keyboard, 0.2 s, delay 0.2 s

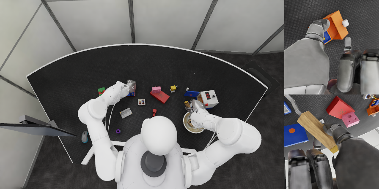R 345 1071 367, -23 95 21, -68 0 -73, 18, tips -49 -84 194, -47 -110 194, -28 -79 95, -8 -80 88, 11 -86 81. L -123 1164 579, -33 73 60, 90 5 43, 46, tips -53 72 192, -52 128 193, -26 85 90, -5 87 85, 13 92 75. Camera 1293, 0 92 40, 100 0 0

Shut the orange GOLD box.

R> x17 L> d8 f11 w13 i1 e8 j2 z2
